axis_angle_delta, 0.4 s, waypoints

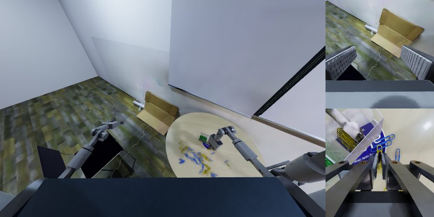R 410 -458 26, 6 -16 -99, -95 -32 0, 8. L 615 426 184, 76 -3 -65, -1 -100 3, 81. Base. Camera 59 -2 904, 71 0 -70, -1 -100 -1

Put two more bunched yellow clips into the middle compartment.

right position: 0.2 0.1 1.7; rotation: 0.05 -0.92 0.38 0.3; gripper: 0.6
left position: 0.0 0.0 0.0; rotation: 0.04 0.13 0.99 0.1
base: 0.0 0.0 0.0
